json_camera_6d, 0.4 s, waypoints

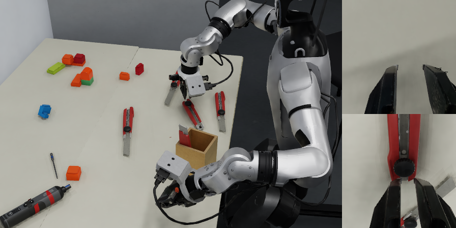R 50 -55 1398, -2 72 70, -96 17 -21, 11. L -19 188 1010, -65 36 67, 44 -53 72, 23. Camera 819, 0 -81 -59
{"right": {"position": [0.050, -0.055, 1.398], "rotation": [0.268, 0.674, -0.688, -0.963, 0.170, -0.208], "gripper": 0.011}, "left": {"position": [-0.019, 0.188, 1.010], "rotation": [-0.619, -0.763, -0.186, 0.441, -0.534, 0.721], "gripper": 0.023}}

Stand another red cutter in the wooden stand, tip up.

{"right": {"position": [0.069, -0.038, 1.338], "rotation": [0.260, 0.711, -0.654, -0.965, 0.164, -0.205], "gripper": 0.040}, "left": {"position": [-0.020, 0.188, 1.010], "rotation": [-0.618, -0.763, -0.187, 0.441, -0.534, 0.721], "gripper": 0.024}}
